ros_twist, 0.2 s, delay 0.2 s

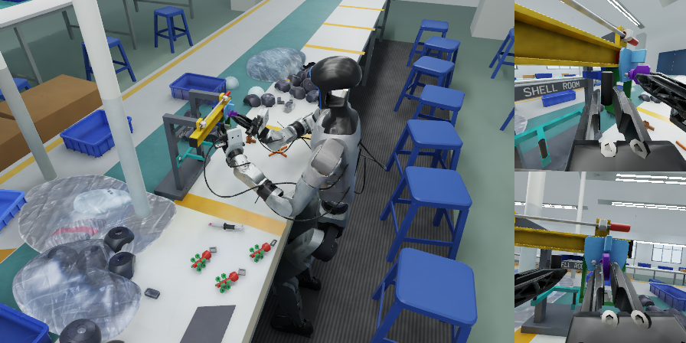R 352 -77 252, 88 1 47, -4 -99 10, 8. L 376 -5 232, 65 -69 33, -72 -69 -1, 14. Camera -34 966 893, 22 -75 -63, -96 -28 0

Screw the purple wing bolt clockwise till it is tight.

right_twist: {linear: {x: -0.001, y: 0.002, z: 0.002}, angular: {x: 0.01, y: -0.01, z: 0.01}}
right_gripper: {position: 0.000}
left_twist: {linear: {x: -0.002, y: -0.001, z: 0.001}, angular: {x: 0.00, y: 0.00, z: 0.00}}
left_gripper: {position: 0.000}
